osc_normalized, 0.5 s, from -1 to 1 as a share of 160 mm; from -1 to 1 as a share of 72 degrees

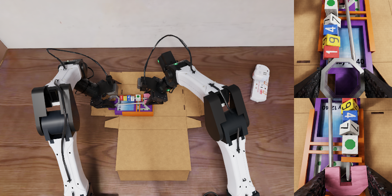R 425 45 49, -5 61 -79, 100 5 -3, 49. L 414 193 48, -4 -66 -75, -100 3 3, 52. Camera -13 41 818, 50 1 -87, 0 -100 -1

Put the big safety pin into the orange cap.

[0.003, 0.003, 0.037, -0.036, 0.009, 0.005, 0.85, -0.003, -0.010, -0.001, -0.003, 0.007, 0.000, 0.77]
